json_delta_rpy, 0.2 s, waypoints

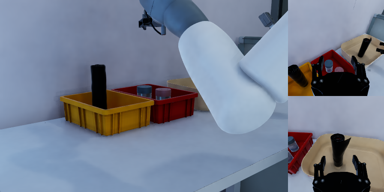R 567 -221 157, 95 15 -26, 15 -99 0, 71. L 590 121 286, 76 -61 -23, -63 -78 0, 72. Camera -151 797 290, 75 -63 -20, -64 -77 0

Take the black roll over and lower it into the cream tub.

{"done": true}
